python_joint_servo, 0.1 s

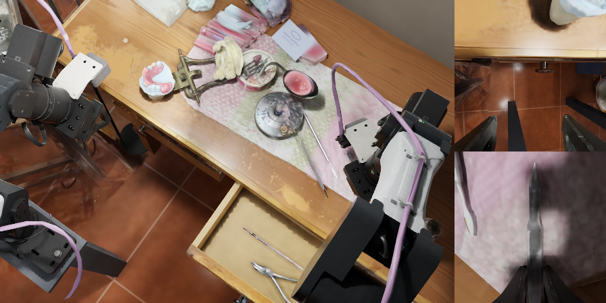R joints 1 123 86 -53 0 -57, 397 -222 16, 0 0 -100, 85 -53 0, 12. L joints 14 64 29 -35 15 9, 222 240 58, 37 -17 -91, 0 -98 18, 50. Camera 92 -133 887, 24 16 -96, 56 -83 0
right.servo_j([0.024, 2.153, 1.505, -0.921, 0.002, -0.993])
right.gripper.move(0.012)
left.servo_j([0.239, 1.117, 0.498, -0.611, 0.260, 0.157])
left.gripper.move(0.050)

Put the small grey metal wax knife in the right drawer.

right.servo_j([0.026, 2.147, 1.509, -0.942, 0.000, -0.998])
right.gripper.move(0.000)
